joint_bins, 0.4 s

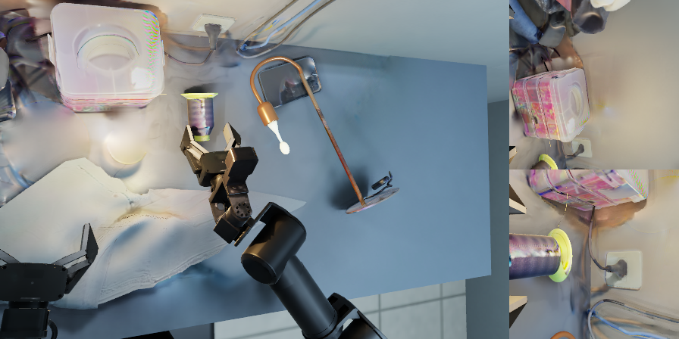R joints 11 -16 34 -114 -22 27 -36, 402 -61 68, 86 9 -50, 10 -100 -1, 79. L joints 68 11 7 -148 7 1 -2, 254 228 217, 95 -14 -27, -15 -99 -3, 107. Camera 299 198 852, 2 -42 -91, -1 -91 42

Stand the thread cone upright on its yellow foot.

117 129 133 152 126 115 131 179 128 128 128 128 128 128 128 255
